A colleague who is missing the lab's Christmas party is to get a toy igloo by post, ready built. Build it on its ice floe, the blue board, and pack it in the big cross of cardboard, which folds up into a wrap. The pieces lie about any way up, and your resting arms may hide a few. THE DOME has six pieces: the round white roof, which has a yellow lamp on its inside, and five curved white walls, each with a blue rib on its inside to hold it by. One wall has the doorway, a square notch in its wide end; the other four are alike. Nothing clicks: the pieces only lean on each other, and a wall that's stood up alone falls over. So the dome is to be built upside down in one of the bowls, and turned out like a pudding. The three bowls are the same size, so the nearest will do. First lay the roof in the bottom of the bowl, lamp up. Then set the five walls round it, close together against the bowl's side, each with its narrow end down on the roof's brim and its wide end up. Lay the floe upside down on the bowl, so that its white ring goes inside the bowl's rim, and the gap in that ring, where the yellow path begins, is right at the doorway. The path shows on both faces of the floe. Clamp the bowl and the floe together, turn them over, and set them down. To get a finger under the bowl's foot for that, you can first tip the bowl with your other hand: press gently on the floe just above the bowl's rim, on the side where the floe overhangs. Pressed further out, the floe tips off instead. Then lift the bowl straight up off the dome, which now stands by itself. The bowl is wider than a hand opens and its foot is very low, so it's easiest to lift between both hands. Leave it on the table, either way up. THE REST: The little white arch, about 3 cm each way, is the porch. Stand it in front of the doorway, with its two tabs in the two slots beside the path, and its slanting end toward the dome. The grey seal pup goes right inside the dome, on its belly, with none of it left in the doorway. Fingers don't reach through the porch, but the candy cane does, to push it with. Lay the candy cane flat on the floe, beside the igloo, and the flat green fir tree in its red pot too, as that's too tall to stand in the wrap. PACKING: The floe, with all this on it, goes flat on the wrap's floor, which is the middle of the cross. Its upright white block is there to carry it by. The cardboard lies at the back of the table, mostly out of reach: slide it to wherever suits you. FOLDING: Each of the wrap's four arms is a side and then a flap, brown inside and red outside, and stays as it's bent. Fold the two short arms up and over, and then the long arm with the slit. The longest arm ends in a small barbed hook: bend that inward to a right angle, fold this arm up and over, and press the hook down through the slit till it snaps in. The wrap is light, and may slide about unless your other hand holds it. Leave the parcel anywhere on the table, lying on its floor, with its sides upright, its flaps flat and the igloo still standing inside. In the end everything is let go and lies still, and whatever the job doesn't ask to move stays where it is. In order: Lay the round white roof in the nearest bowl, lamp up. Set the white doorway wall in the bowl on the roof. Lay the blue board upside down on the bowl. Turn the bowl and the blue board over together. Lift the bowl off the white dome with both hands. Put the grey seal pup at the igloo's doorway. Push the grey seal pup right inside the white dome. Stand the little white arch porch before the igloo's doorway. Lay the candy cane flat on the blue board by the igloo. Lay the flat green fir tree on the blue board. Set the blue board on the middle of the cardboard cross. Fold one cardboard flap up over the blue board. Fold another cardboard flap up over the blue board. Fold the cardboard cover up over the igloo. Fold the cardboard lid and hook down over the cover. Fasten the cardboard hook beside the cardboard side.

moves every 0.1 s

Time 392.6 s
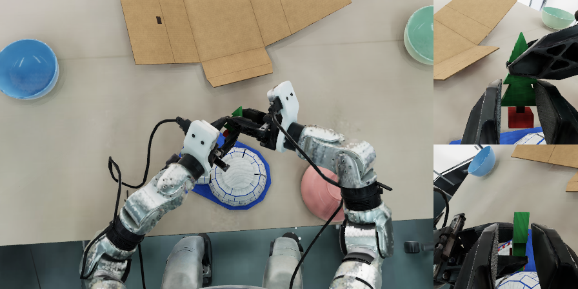C577 R512673304415534540553562558028e570666249 L516676302564522574577483439027e456678238

R525493491 L498501501
R535491488505500495500 L498501501500500501490
R541491486509498492500 L497501502500501502490
R549495488517496486500 L494501501498509508490
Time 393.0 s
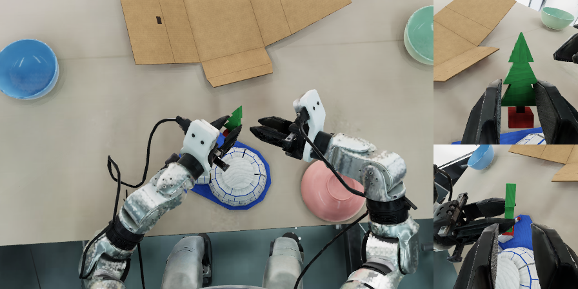C577 R522671300415536540553558561028e577663244 L516676302564522574577484438027e456678238

R553499492523496481500 L490503500497516514490
R555500495527495479500 L487506498495521518490
R555499496528495478500 L486508497494523519490
R537497500520497485500 L486509496493525520490
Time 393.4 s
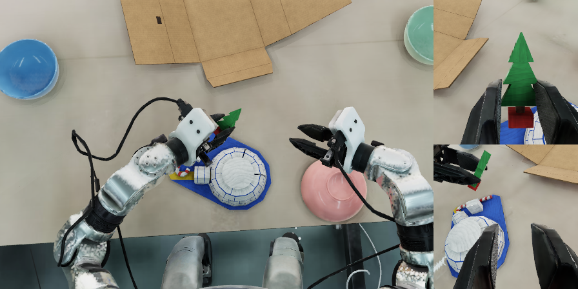C577 R542673296420541544557526578028e586657232 L512675301576540551557497418027e449665246

R519495503512499491500 L483509498493524520490
R508496505505501496500 L481510499494523521490
R509499504502503497500 L481510500495523521490
R509500504502503497500 L485513501496522522490
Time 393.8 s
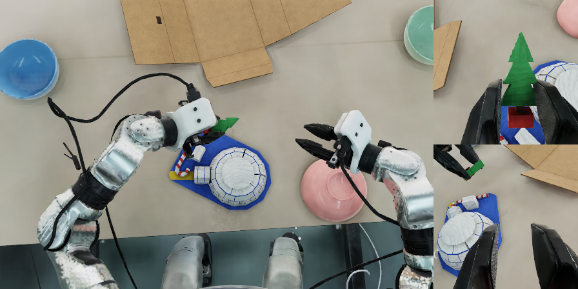C577 R543671296420540545555520581028e587656231 L508677299576561523527502404027e449653254

R509500504502503497500 L487517502497521523490
R508501504501503497500 L493522502498519525490
R509501504501503497500 L496524503499518526490
R509501504501503497500 L496525504500515523490
